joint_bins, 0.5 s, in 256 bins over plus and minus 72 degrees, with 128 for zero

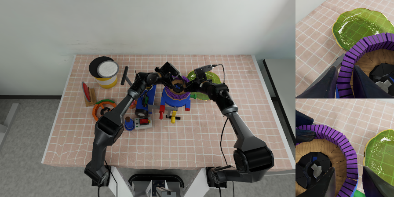R joints 15 90 -78 7 39 -10, 424 -170 236, 62 24 -74, 36 -93 -1, 33. L joints -30 121 -117 -29 42 39, 473 -77 222, 45 -63 -63, -82 -57 -3, 19. Camera -42 36 947, 47 2 -88, 1 -100 -2

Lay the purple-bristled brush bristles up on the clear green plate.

129 132 127 125 124 131 84 128 128 128 128 128 128 0
